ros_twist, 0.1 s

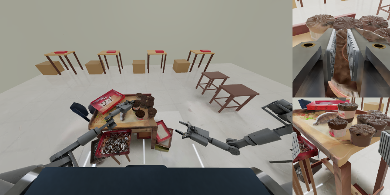R 396 -243 159, 56 81 -14, 82 -57 0, 78. L 674 138 149, 84 -42 -34, -44 -90 2, 12. Base. Camera 57 2 745, 75 0 -66, 0 -100 0

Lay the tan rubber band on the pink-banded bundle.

right_twist: {linear: {x: 0.000, y: 0.000, z: 0.000}, angular: {x: 0.00, y: 0.00, z: 0.00}}
right_gripper: {position: 0.081}
left_twist: {linear: {x: -0.060, y: 0.043, z: 0.078}, angular: {x: 0.06, y: 0.21, z: 0.17}}
left_gripper: {position: 0.019}
cmd_vel: {linear: {x: 0.000, y: 0.000}, angular: {z: 0.00}}
